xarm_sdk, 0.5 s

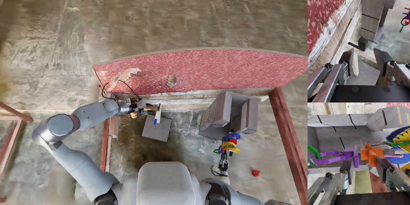R 234 -449 303, 98 -22 -2, 2 0 100, 38. L 489 31 469, 21 -79 -57, -97 -26 0, 38. Camera 53 30 1549, 40 -1 -91, -1 -100 0
right.set_servo_cartesian([233.5, -448.6, 303.4, 90.9, 0.2, 77.6])
right.set_gripper_position(318)
left.set_servo_cartesian([489.1, 30.7, 469.4, 180.0, -55.3, -75.1])
left.set_gripper_position(316)

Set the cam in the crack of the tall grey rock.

right.set_servo_cartesian([232.6, -453.1, 306.0, 90.6, 0.6, 76.2])
right.set_gripper_position(282)
left.set_servo_cartesian([489.0, 30.8, 469.4, 180.0, -55.3, -75.1])
left.set_gripper_position(304)
